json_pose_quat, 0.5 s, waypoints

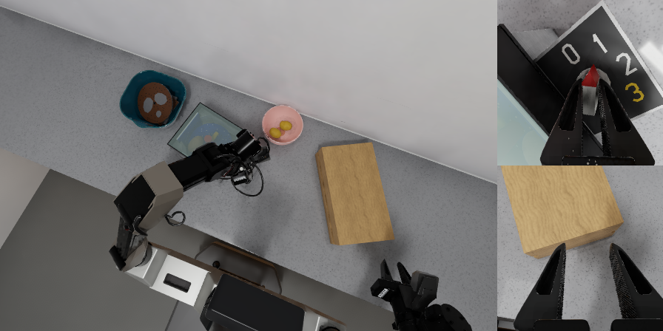R 259 -342 215, 75 14 -64, 18 -98 0, 39. L 386 138 124, 35 -9 -93, -75 -63 -22, 15. Camera 204 38 907, 22 9 -97, 38 -92 0
{"right": {"position": [0.259, -0.342, 0.215], "rotation": [0.038, -0.903, -0.081, -0.420], "gripper": 0.039}, "left": {"position": [0.386, 0.138, 0.124], "rotation": [0.038, -0.883, 0.431, -0.181], "gripper": 0.015}}

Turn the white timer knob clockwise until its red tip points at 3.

{"right": {"rotation": [0.039, -0.903, -0.081, -0.419], "gripper": 0.041}, "left": {"rotation": [0.129, -0.550, 0.813, -0.137], "gripper": 0.012}}
